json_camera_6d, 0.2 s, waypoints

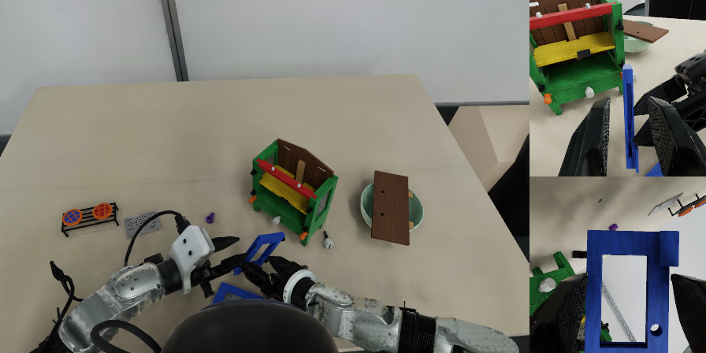R -9 154 629, -65 -24 72, -74 0 -67, 58. L -43 119 571, 83 -25 51, 51 72 -48, 27. Camera 671, 2 -63 -78
{"right": {"position": [-0.009, 0.154, 0.629], "rotation": [-0.160, 0.971, 0.176, -0.740, 0.000, -0.672], "gripper": 0.058}, "left": {"position": [-0.043, 0.119, 0.571], "rotation": [0.246, -0.652, -0.718, 0.509, 0.717, -0.477], "gripper": 0.027}}

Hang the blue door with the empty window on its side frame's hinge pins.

{"right": {"position": [-0.013, 0.152, 0.630], "rotation": [-0.126, 0.961, 0.246, -0.732, 0.077, -0.677], "gripper": 0.018}, "left": {"position": [-0.043, 0.120, 0.571], "rotation": [0.241, -0.649, -0.722, 0.504, 0.719, -0.478], "gripper": 0.025}}
